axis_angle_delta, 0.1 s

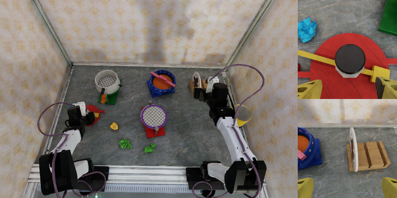R 399 -294 232, 85 2 -52, 2 -100 0, 72. L 309 371 58, 66 14 -73, 20 -98 0, 60. Camera -108 11 995, 50 -1 -87, 1 -100 2

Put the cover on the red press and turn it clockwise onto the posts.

right position: 0.0 0.0 0.0; rotation: -0.17 -0.98 -0.03 0.1; gripper: 7.3
left position: 1.9 0.3 -1.0; rotation: 0.14 -0.99 -0.03 1.9; gripper: 6.2
